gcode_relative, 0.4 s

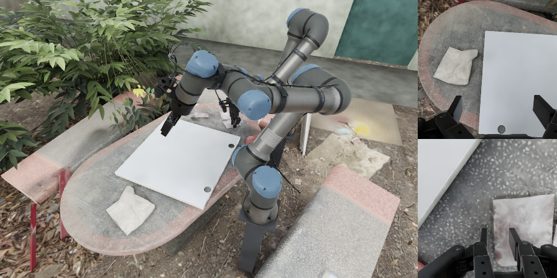R 281 -204 25, 0 1 -100, 60 -80 0, 29. L 377 365 415, 47 -2 -88, 1 -100 3, 88. Camera -5 951 982, 27 -69 -67, -93 -36 0

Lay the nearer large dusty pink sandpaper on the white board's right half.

T1 G91 G1 X-0.4 Y-0.1 Z-3.0 A0.0 B0.0 C0.0 S30.1
